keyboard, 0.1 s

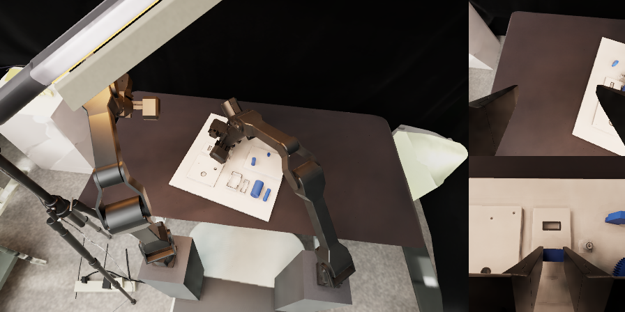R -39 800 583, -49 85 19, 36 0 93, 16. L -282 564 532, -1 81 59, 100 0 1, 79. Camera 848, 2 83 56, 100 -3 0

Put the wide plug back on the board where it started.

R> d8 r4 e2 x16
